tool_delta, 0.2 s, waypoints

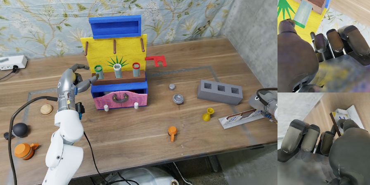R 573 734 425, 68 71 20, 28 1 -96, 6, tips -47 -152 231, -46 -166 231, -22 -139 139, -2 -145 133, 13 -153 127. L -191 550 485, 54 50 67, -76 -3 64, 44, tips -56 143 219, -56 200 220, -21 150 135, -3 156 125, 14 163 110. Camera 793, 0 82 58, 100 0 0

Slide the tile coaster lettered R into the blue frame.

R511500489499500500494t500500500i500500500 L505475485501501499487t503506499i502494499r500500500
